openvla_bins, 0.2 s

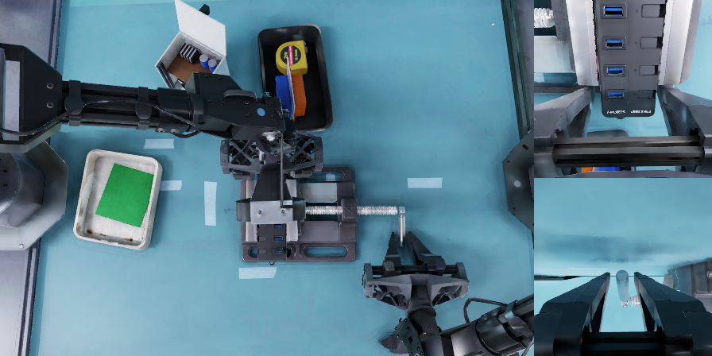R 225 106 772, 2 -68 74, -100 1 4, 21. L 9 -12 779, 4 30 95, -100 2 3, 59. Camera 806, -3 -22 -98

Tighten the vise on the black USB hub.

128 128 128 123 128 129 79 129 128 126 128 128 128 218
